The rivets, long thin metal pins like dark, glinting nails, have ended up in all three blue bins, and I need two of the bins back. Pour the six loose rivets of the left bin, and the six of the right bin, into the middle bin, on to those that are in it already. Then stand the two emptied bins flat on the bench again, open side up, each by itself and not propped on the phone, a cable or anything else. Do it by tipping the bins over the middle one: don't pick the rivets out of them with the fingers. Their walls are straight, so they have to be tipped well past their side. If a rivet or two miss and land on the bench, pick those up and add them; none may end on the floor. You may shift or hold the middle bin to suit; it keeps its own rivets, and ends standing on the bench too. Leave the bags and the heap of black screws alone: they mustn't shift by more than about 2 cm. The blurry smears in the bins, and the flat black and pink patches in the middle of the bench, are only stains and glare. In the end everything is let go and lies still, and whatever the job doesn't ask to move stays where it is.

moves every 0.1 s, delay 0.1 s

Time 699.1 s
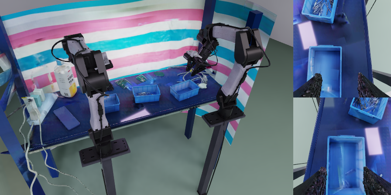C539 R556671515448582476451495587044 L452662478557580517532498405043

R501476479489502498500
R500483482490502500500
R498488484491501501500
R497488486492501502500
R496488488493501502500
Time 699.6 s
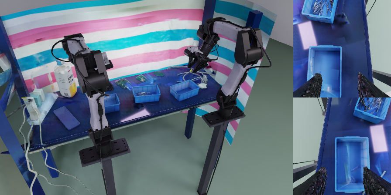C539 R557667512452584474452500588044 L452662478557580517532498405043

R496488489493501503500
R496488489493501503500
R496488490493501503500
R495488490493501503500
R495488490494501503500
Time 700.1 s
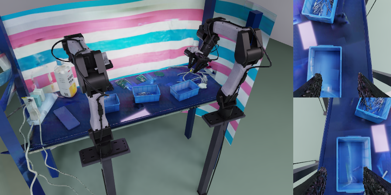C539 R557667512453584473452501588044 L452662478557580517532498405043

R495488490494501503500
R495488490493501503500
R495488490493501504500
R495488490493501504500
R495488490493501504500
R495489490493501504500
R495488490494501504500
R495490491494501504500
R495490491494501504500
R495491492494501504500
R495490492494501504500
R495491492495501504500
R495491492495501504500
R495491492494501504500
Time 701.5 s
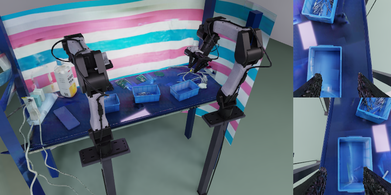C539 R557666511453584472452502588044 L452662478557580517532498405043

R495491492495501504500
R495491492495501504500
R495491493495501504500
R495491493495501504500
R495491493495501504500
R495491493495501504500
R494491493495501504500
R495492493495501504500
R495494494495501503500
R496496495496501503500
R496496496497501502500
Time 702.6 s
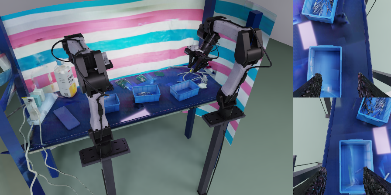C539 R557665510452583471453503588044 L452662478557580517532498405043

done
